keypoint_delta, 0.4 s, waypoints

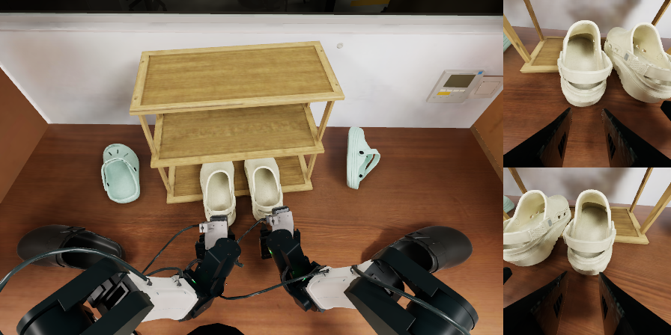R 53 728 341, -21 47 86, 98 3 22, 42. L -85 732 322, 2 49 87, 100 -4 1, 42. Camera 786, 0 80 59, 100 0 0

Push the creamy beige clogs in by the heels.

R504510491499508495507504498 L496509491504506497495502499
